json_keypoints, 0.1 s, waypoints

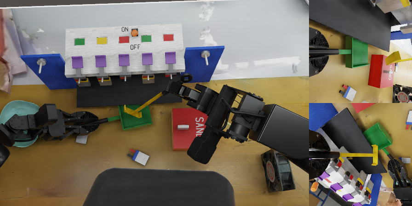R 374 -61 251, 50 52 -69, 19 71 67, 14. L 340 180 48, 15 -81 -57, -98 -18 0, 14. Camera 96 1 1104, 27 -1 -96, -4 -100 0
{"right": {"points": [314.1, -123.0, 334.2, 370.8, -72.7, 239.6, 377.3, -48.4, 262.5]}, "left": {"points": [321.8, 276.2, 116.5, 322.9, 176.4, 47.7, 356.5, 182.6, 47.7]}}

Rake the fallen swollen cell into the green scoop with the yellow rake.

{"right": {"points": [315.2, -123.2, 332.9, 372.5, -67.5, 242.8, 376.6, -53.4, 256.3]}, "left": {"points": [321.6, 275.9, 117.1, 329.7, 177.5, 48.3, 349.4, 181.1, 48.2]}}
